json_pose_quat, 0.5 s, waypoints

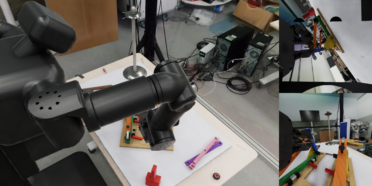R 384 39 139, 24 95 -21, -12 -18 -98, 18. L 324 102 137, 77 -63 0, 55 67 50, 19. Camera -52 -630 977, 40 59 -70, 83 -56 0
{"right": {"position": [0.384, 0.039, 0.139], "rotation": [0.626, -0.767, 0.127, -0.056], "gripper": 0.018}, "left": {"position": [0.324, 0.102, 0.137], "rotation": [0.703, 0.403, 0.583, -0.057], "gripper": 0.019}}

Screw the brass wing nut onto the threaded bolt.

{"right": {"gripper": 0.000}, "left": {"position": [0.326, 0.099, 0.137], "gripper": 0.000}}
